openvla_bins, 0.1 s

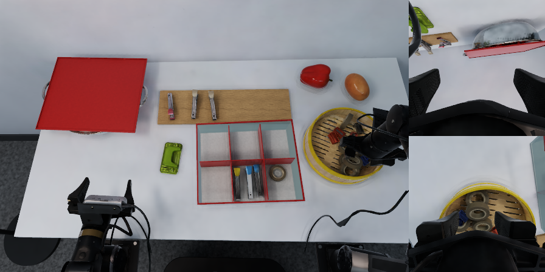R 408 56 762, 7 39 92, -96 -24 17, 60. L -242 122 733, 1 -71 70, -100 -6 -5, 100. Camera 854, -5 -38 -92

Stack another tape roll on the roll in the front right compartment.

128 130 133 128 128 128 156 128 128 128 128 128 128 255
